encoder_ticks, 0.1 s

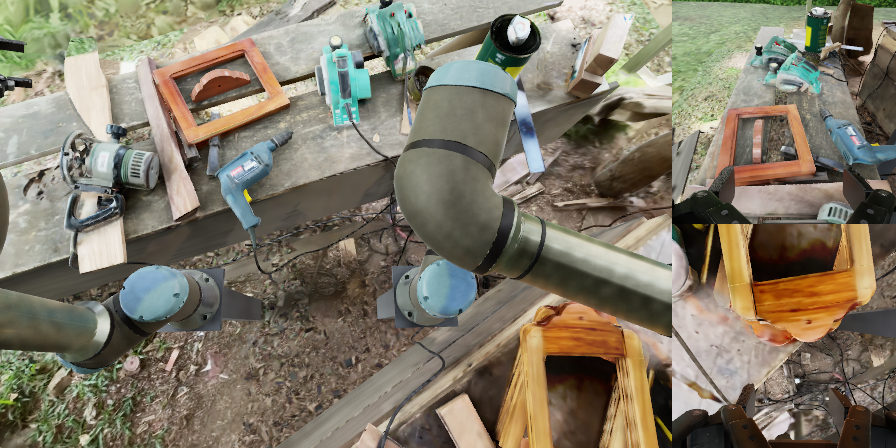R joints -22 -108 109 -92 -90 -99, -10 -690 301, 0 0 -100, 21 98 0, 64. L joints 126 -82 88 -79 -140 -68, 441 537 360, 29 -73 -62, -93 -37 0, 88. Camera -73 -66 1007, 26 -1 -96, -2 -100 1
1798,820,3291,1000,1024,921,64,3478,1113,3045,1146,458,1278,88

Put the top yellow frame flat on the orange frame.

1651,768,3333,1008,1026,742,63,3478,1113,3045,1146,458,1278,88
